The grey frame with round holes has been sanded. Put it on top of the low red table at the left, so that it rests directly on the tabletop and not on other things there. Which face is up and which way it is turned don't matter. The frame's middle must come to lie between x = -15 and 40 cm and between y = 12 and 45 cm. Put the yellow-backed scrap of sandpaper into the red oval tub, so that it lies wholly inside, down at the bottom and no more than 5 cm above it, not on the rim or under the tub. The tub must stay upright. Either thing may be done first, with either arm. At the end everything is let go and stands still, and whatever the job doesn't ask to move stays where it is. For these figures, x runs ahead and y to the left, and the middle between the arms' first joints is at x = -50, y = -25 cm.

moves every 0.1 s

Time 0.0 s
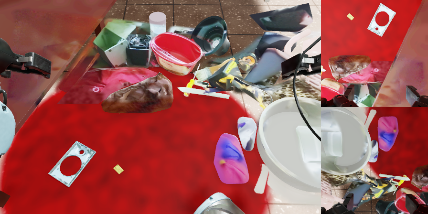C554 R576599344501589546400500503088 L419599346502588548400501502087

L511530496493504502500
L532594481479514506500
L548654457465523510500
L543640459468521509500
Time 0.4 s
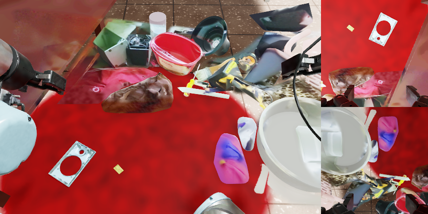C554 R576599344501589546400500503088 L425616342503593536401499511087

L531606465475516507500
L521588463479514507500
L513558474486509504500
L508539481490506503500
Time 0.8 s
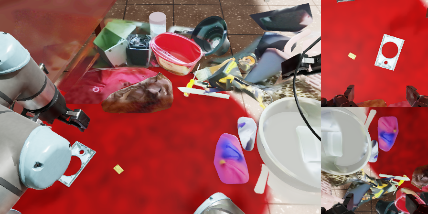C554 R576599344501589546400500503088 L431639334500599517403496524087

L505523488494504502500
L502512494497502501500
L501506497
L501503498
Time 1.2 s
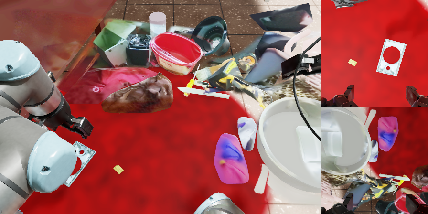C554 R576599344501589546400500503088 L432644332500599513404496526087

hold
hold
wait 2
L498509502498501501500
L494536504493505504500
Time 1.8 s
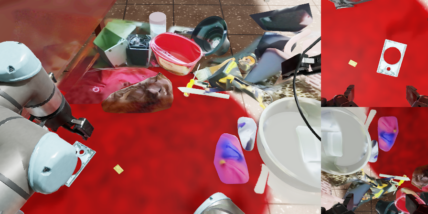C554 R576599344501589546400500503088 L432645332499599513404496527087

L487572503485510507500
L478606497477515509500
L469627486471518509500
L473603484476515507500
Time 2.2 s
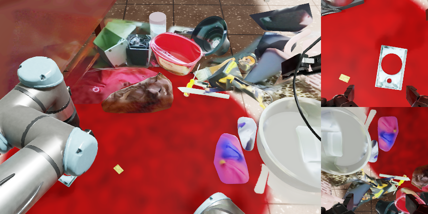C554 R576599344501589546400500503088 L428666332493600497408495538087

L471597475476514505500
L476575475481511503500
L482552480486508502500
L488533487491505501500
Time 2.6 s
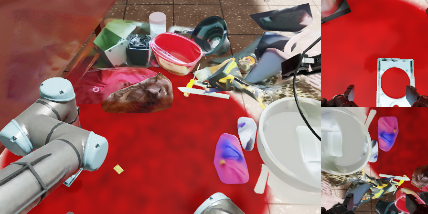C554 R576599344501589546400500503088 L422686326488597481412499547087

L493517493495503500500
L497508497
L498504499
hold
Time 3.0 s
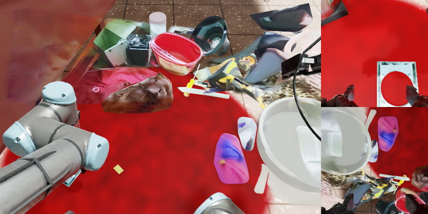C554 R576599344501589546400500503088 L421689325488597478413500549087

hold
hold
hold
hold
hold
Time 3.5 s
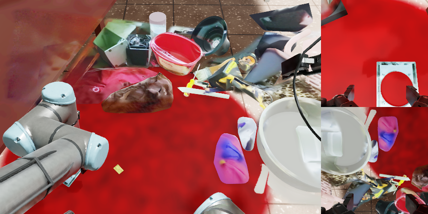C554 R576599344501589546400500503088 L421689325488597478413501549087

L501503500501500500460
L501507501501500500460
L501513501501500500460
L500517501
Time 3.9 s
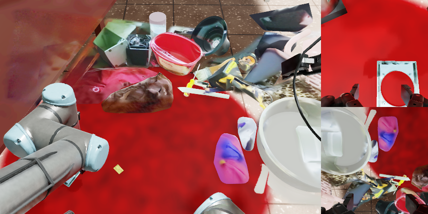C554 R576599344501589546400500503088 L421690325488597479413500549066

L500521501500500500464
L500523501500500501480
L500519501500500501491
L500519500500500501491
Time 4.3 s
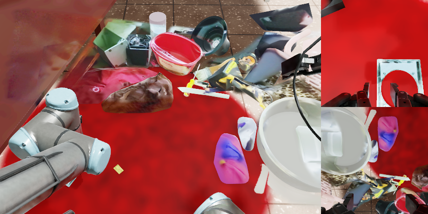C554 R576599344501589546400500503088 L421695325488597479413500549039

L500518500
L500518500
L500517500
L500514500
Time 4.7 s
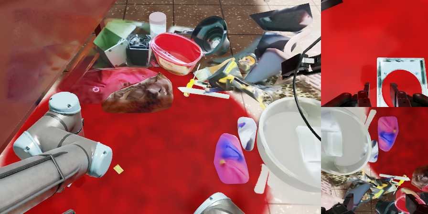C554 R576599344501589546400500503088 L421700325488597479413500549038

L500511500
L500508500500500500462
L500505500500500500462
L500503500500500500462
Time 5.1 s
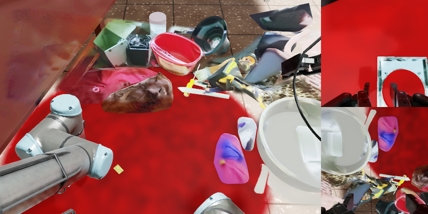C554 R576599344501589546400500503088 L421702325488597479413500549031

hold
L500501500500500500476
L500500500500500500491
L500500499500500500492
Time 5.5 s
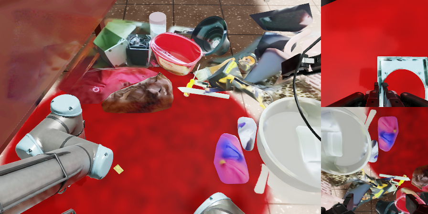C554 R576599344501589546400500503088 L421702326488597479413500549008

L500500499499500500493
L500500499499500500493
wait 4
L500497499
L500494499
L500488499
L500482501
L500478501
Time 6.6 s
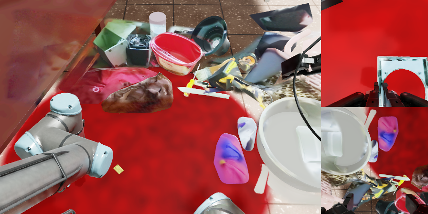C554 R576599344501589546400500503088 L421700325488597478413500549008

L500476501
L500475501
L500474501
L500478501
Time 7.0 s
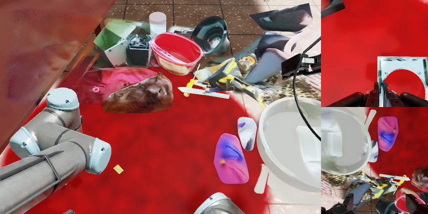C554 R576599344501589546400500503088 L421694325488597478413500549008

L500484501
L500489501
L500494501
L500496501
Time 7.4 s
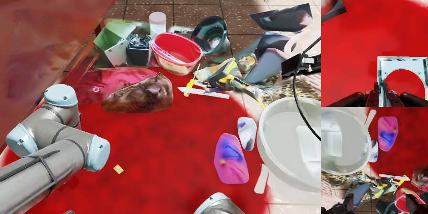C554 R576599344501589546400500503088 L421692325488597478413500549008

L500497501
L500498501
hold
hold
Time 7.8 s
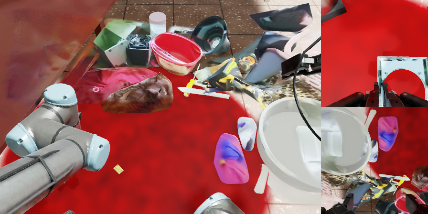C554 R576599344501589546400500503088 L421691325488597478413500549008

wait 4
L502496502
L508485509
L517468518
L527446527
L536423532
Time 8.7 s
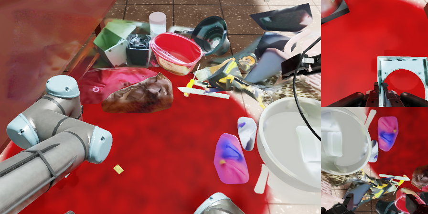C554 R576599344501589546400500503088 L424684329488597478413500549006

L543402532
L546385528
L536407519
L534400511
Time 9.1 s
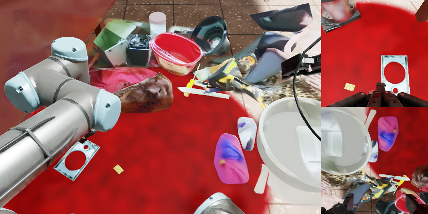C554 R576599344501589546400500503088 L434660337488597478413500549000

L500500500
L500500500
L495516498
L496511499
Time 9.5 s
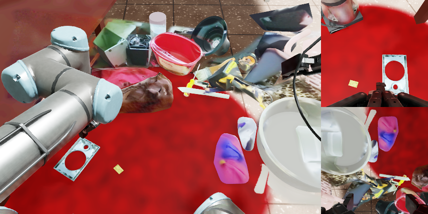C554 R576599344501589546400500503088 L435657337488597478413500549000

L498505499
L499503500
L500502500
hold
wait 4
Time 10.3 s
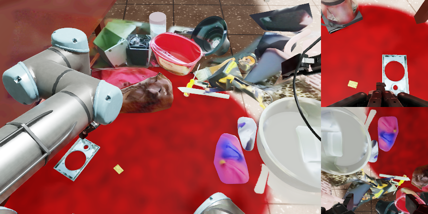C554 R576599344501589546400500503088 L435658337488597478413500549000

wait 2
L499504500
L496516500502500499500
L492532500504500497500
L487550498507500496500
L482564495509500495500
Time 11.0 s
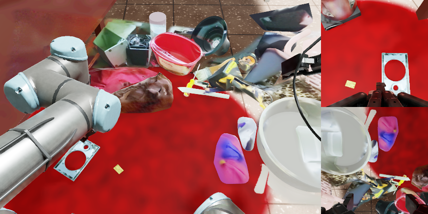C554 R576599344501589546400500503088 L434665337489598481413500549000

L478572490510500494500
L475574486511500494500
L475569482511500494500
L477559481510500495500
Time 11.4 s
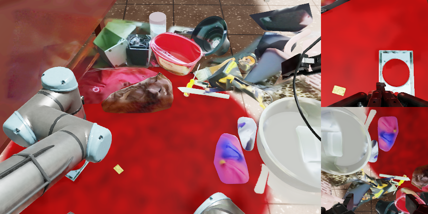C554 R576599344501589546400500503088 L428682334494599489413500549000

L482544483507500496500
L487529488505500497500
L492516492503500498500
L496508496
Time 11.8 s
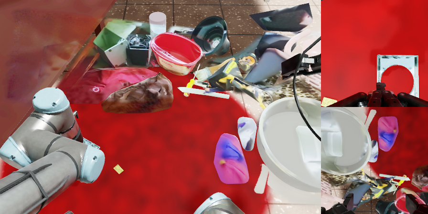C554 R576599344501589546400500503088 L425690331497600494413500549000

L498504498
hold
hold
hold
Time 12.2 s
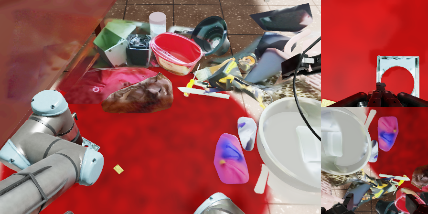C554 R576599344501589546400500503088 L424691331497600495413500549000

hold
hold
hold
L501505500500500500538
L501510501500501500538
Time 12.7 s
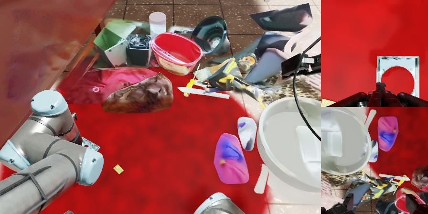C554 R576599344501589546400500503088 L424691331497600495413500549000

L501516501500501500538
L501520501500501500538
L501520500500500500524
L500520500500500501509
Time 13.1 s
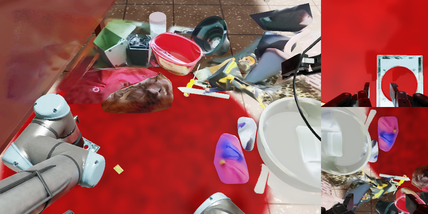C554 R576599344501589546400500503088 L424696331497600495413500550038

L500520500
L500519500
L500517500
L500514500
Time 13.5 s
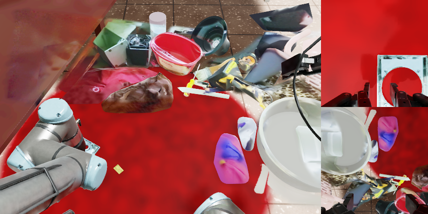C554 R576599344501589546400500503088 L424700331497600495413500549038

L500511500
L500508500500500500462
L500505500500500500462
L500503500500500500462
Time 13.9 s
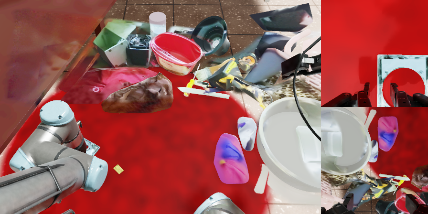C554 R576599344501589546400500503088 L424702331497600495413500549031

hold
L500501500499500500476
L500501500499500500491
L500501500499500500492
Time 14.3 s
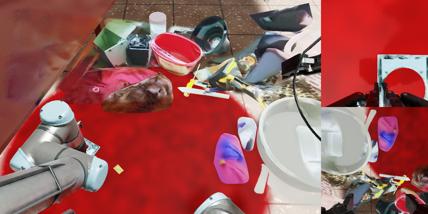C554 R576599344501589546400500503088 L424702331497600495413500549008

L500500499500500500492
L500500499500500500492
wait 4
L500497499
L500494499
L500489500
L500483500
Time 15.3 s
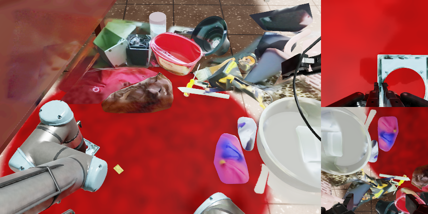C554 R576599344501589546400500503088 L424701331497600495413500549008

L501479501
L500476501
L500475501
L500474501
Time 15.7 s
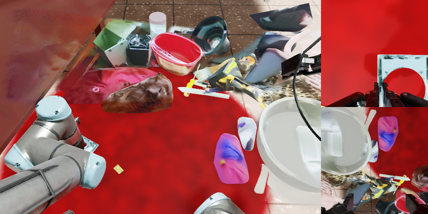C554 R576599344501589546400500503088 L424696331497600495413500549008

L500478501
L500484501
L501490501
L501494501
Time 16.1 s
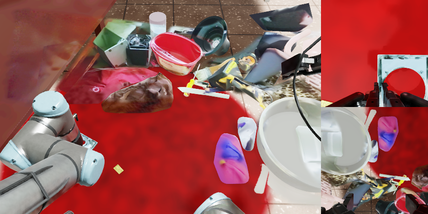C554 R576599344501589546400500503088 L424692331497600495413500549008

L501497501
L501498501
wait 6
L501496502
L507485508
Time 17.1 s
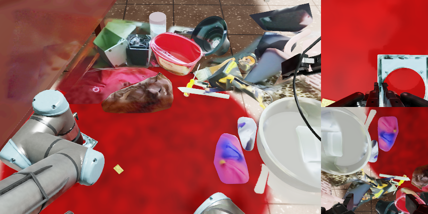C554 R576599344501589546400500503088 L425691331497600495413500549008

L515468517
L524446526
L533424531
L539403530
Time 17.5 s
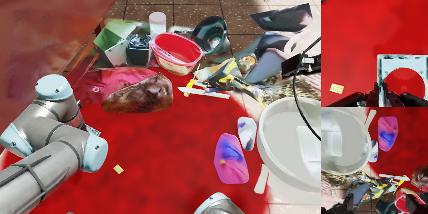C554 R576599344501589546400500503088 L430680337497600495413500549008

L542385525
L541373515
L530399508
L526397498
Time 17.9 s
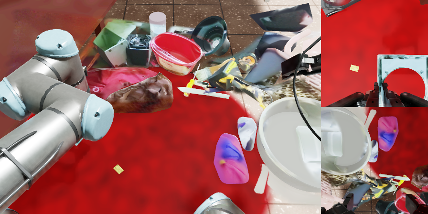C554 R576599344501589546400500503088 L439653342497600495413500549008

L521400490
L518400484
L513409481
L509429483
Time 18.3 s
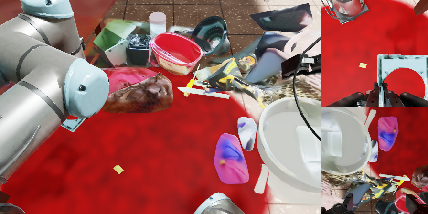C554 R576599344501589546400500503088 L444630339497600495413500549008

L505453487
L502473492
L501486495
L501493498
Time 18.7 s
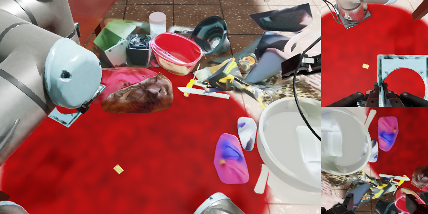C554 R576599344501589546400500503088 L445621337497600495413500549008

L500497499
hold
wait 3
L495500505
L481501519
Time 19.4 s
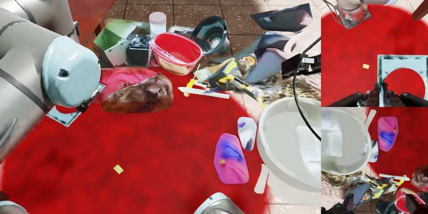C554 R576599344501589546400500503088 L444620337497600495413500549008

L459502539
L431504558
L402508570
L415507557
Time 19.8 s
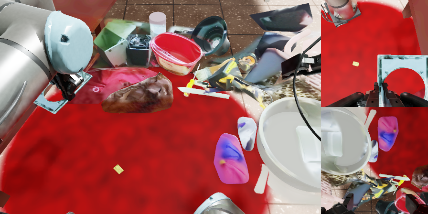C554 R576599344501589546400500503088 L431621349497600495413500549008

L397511556
L387514548
L383516541
L397515531
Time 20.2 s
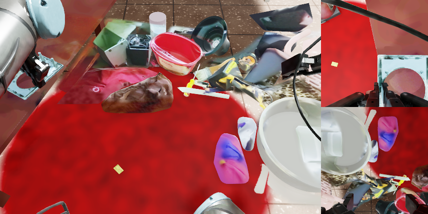C554 R576599344501589546400500503088 L406623361497600495413500549008

L426511519
L454507511
L475504505
L488503503
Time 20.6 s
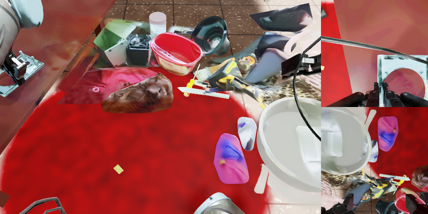C554 R576599344501589546400500503088 L392625364497600495413500549008

L494502502
L497501501
L498501501
hold
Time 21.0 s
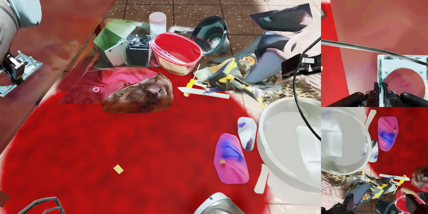C554 R576599344501589546400500503088 L390626365497600495413500549008

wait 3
L501505499
L501510499
L501513499
L501514499
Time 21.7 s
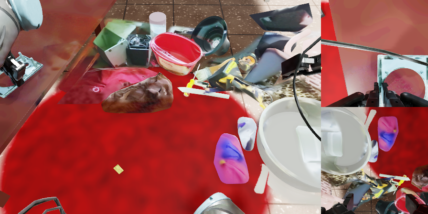C554 R576599344501589546400500503088 L390627365497600495413500549008

L501512499
L501510499
L501508499
L501506499
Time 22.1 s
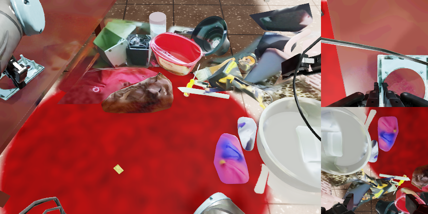C554 R576599344501589546400500503088 L390630365497600495413500549008

L501504500
L500503500
L500502500499500500540
L500501499499500500540
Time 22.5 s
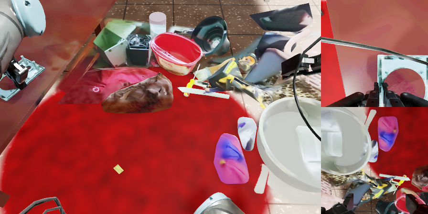C554 R576599344501589546400500503088 L390631365497600495413500549008

L500500499500500500540
L500499499500500500540
L500496500500500500540
L500494500500500500535
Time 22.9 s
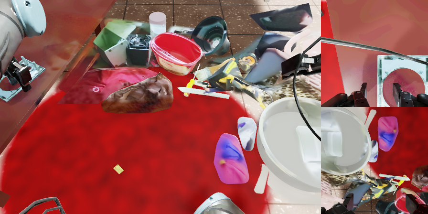C554 R576599344501589546400500503088 L390631365497600494413500549048

L500488500500500500523
L500482500500500500523
L500478500500500500513
L500479500
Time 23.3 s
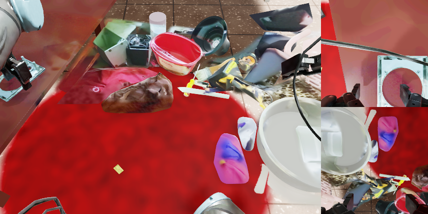C554 R576599344501589546400500503088 L390627364497600494413500549070

L500478501501500500517
L500477501501500500517
L500476501501500500517
L500475500501500500517
